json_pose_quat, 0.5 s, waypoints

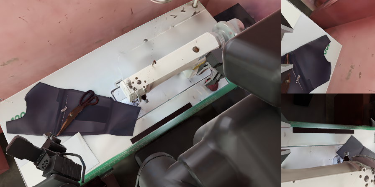R 197 -109 232, 1 47 -88, 100 -2 0, 40. L 291 504 228, 62 35 -70, 49 -87 0, 57. Camera 83 240 939, 25 -15 -96, -53 -85 0
{"right": {"position": [0.197, -0.109, 0.232], "rotation": [0.170, -0.693, -0.679, -0.172], "gripper": 0.040}, "left": {"position": [0.291, 0.504, 0.228], "rotation": [0.098, -0.894, -0.231, -0.372], "gripper": 0.057}}

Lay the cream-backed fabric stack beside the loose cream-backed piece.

{"done": true}
